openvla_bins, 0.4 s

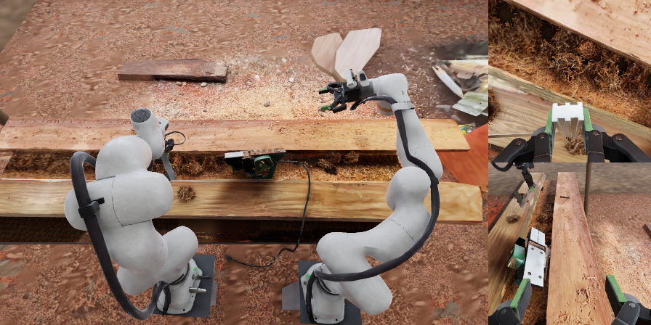R 341 -280 1228, -94 16 31, 1 -88 47, 85. L -373 -36 1248, -6 38 92, 90 -38 21, 29. Camera 1246, 1 -48 -88

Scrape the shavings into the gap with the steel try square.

128 128 128 128 128 128 254 95 158 112 128 125 123 0
